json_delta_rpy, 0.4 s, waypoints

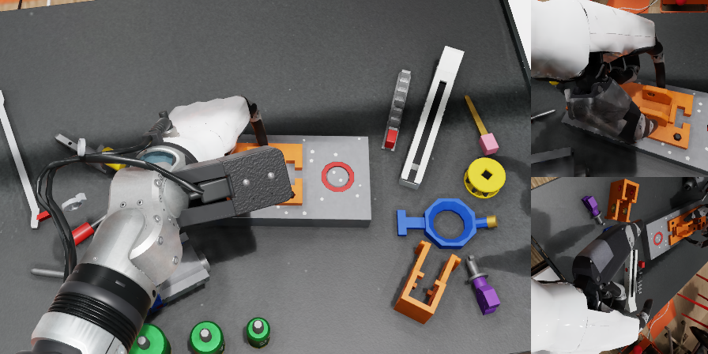R 322 -241 159, 21 89 -41, 98 -21 5, 95, tips 12 46 184, 1 163 180, -11 82 116, -28 85 117, -46 87 119. L 407 -4 55, -7 -47 -88, -99 14 1, 42, tips 6 -73 186, -4 -133 182, -16 -83 118, -33 -83 117, -51 -87 118. Camera 94 36 769, 39 -5 -92, -14 -99 0

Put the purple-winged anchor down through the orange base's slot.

{"right": {"position": {"x": -51.6, "y": 16.2, "z": -42.4}, "rotation": {"roll": -2.6, "pitch": -4.4, "yaw": -9.5}}, "left": {"position": {"x": 2.7, "y": 8.9, "z": 21.9}, "rotation": {"roll": -0.1, "pitch": -0.2, "yaw": -0.1}, "grip": 0.50, "thumb": {"thumb_x": 0.0, "thumb_y": -0.5, "thumb_z": -0.1}, "index": {"index_x": 0.0, "index_y": 0.8, "index_z": -0.1}}}
